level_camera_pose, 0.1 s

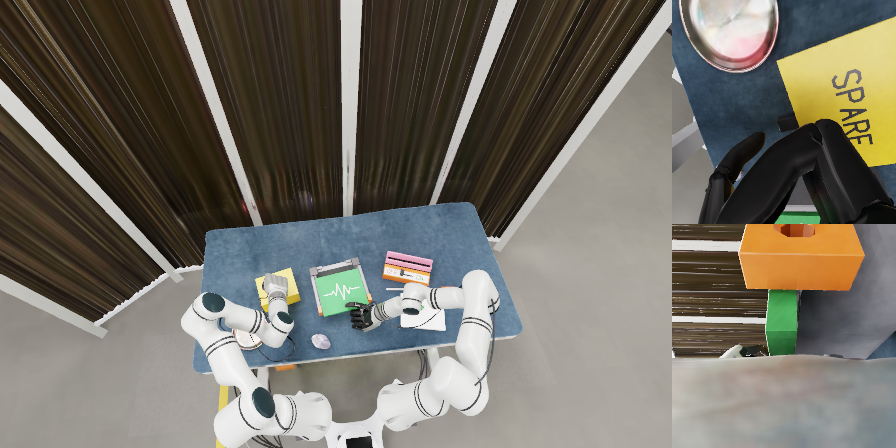R 1 1222 453, -79 -1 61, 0 100 2, 8, tips -15 100 102, -34 110 130, -30 86 77, -42 85 60, -61 80 54. L -240 1190 470, 0 98 -18, 1 18 98, 36, tips 11 92 115, 33 122 142, 31 83 84, 45 84 68, 61 80 58. Camera 1296, -2 83 55, 100 3 0
R500806363421499561500600502008t500500500i500500500m500500500r500500500l500500500 L440797367500598482501518598036t500500500i500500500m500500500r500500500l500500500

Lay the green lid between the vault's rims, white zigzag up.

R500806363421499561500600502000 L440797367500598482501518598040t500500499i500499500
